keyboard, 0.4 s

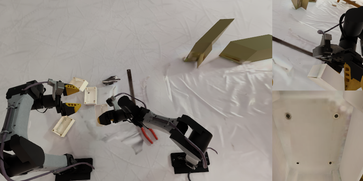R -173 767 167, -92 38 -12, 32 88 36, 67. L -273 638 239, 92 28 25, 34 -33 -88, 93. Camera 886, 0 92 39, 100 0 0

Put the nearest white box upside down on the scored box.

R> a6 r14 w24 i10 q4 j12 x20
